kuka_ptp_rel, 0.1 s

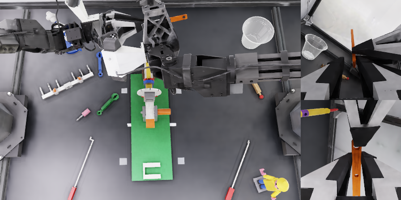R joints -3 15 -1 -58 73 1, 189 -16 254, 81 14 -57, 56 16 82, 10. L joints 33 5 41 28 -53 -55, 195 19 242, 19 -98 5, -80 -12 58, 17. Camera -156 -7 800, 29 1 -96, -1 -100 -1

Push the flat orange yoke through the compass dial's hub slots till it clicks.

R: GRIP(0.0)
L: PTP_REL {A1 -0.08, A2 0.11, A3 -0.23, A4 -0.06, A5 0.14, A6 -0.01}
L: GRIP(17.7)
